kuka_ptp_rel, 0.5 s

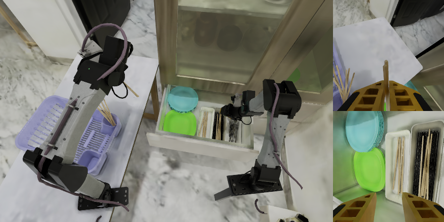R joints -12 137 57 10 -28 13, 401 -313 -143, 40 40 -82, -22 -83 -52, 31. L joints -27 93 104 -61 -38 -57, 398 222 327, 73 32 -60, 57 -77 29, 3. Camera -87 43 860, 47 -2 -88, -9 -100 -2

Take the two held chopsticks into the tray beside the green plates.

R: PTP_REL {A1 -2.68, A2 -8.84, A3 -1.09, A4 -10.07, A5 -13.91, A6 -0.71}
R: GRIP(37.6)
L: PTP_REL {A1 1.25, A2 -2.08, A3 -1.07, A4 4.60, A5 11.75, A6 -2.07}
L: GRIP(0.0)
